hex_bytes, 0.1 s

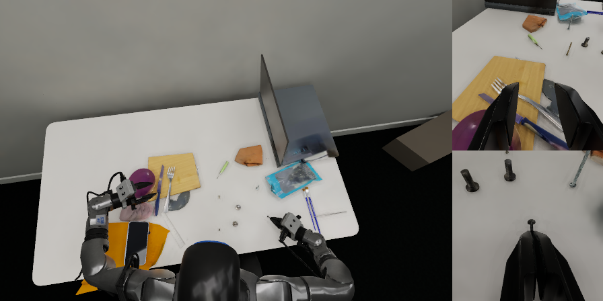R 184 985 128, -72 49 49, 57 2 82, 1. L -242 886 216, 83 38 41, 45 0 -89, 34. Camera 1020, 1 93 38, 100 -1 0

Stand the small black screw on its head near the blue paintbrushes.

7E684478181D6907F2FFF80080080080080080093D
